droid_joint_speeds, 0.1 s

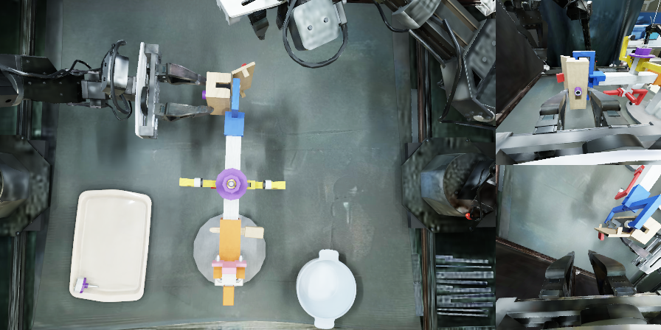R joints -34 31 -44 6 111 -148, 240 -62 221, -16 -8 -98, -46 89 0, 27. L joints 37 11 49 43 -69 -20, 149 39 164, -5 -100 0, -100 5 1, 37. Camera -3 -2 699, 7 -5 -100, 0 -100 5

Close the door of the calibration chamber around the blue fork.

[0.00, 0.00, 0.00, 0.00, 0.00, 0.00, 0.60, 0.02, 0.01, 0.00, -0.01, -0.02, -0.02, 1.00]
